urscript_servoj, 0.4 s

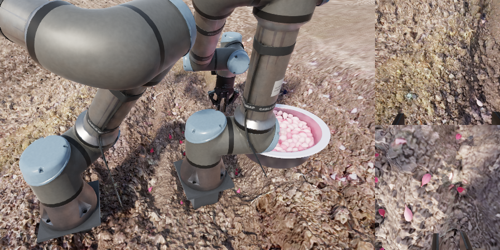R joints -104 -84 -141 -46 93 -4, 288 -407 159, -1 5 -100, -19 -98 -4, 25. L joints -45 -53 -111 -86 70 41, 372 265 532, 47 -1 -88, 0 -100 1, 88. Camera -505 9 753, 75 -25 -61, -31 -95 0
servoj([-1.8157, -1.4742, -2.4640, -0.7974, 1.6151, -0.0615]) # right
rq_move(183) # right
servoj([-0.7776, -0.9189, -1.9402, -1.4960, 1.2224, 0.7196]) # left
rq_move(0) # left

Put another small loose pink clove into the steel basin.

servoj([-1.7027, -1.5537, -2.5521, -0.6054, 1.5702, 0.0203]) # right
rq_move(185) # right
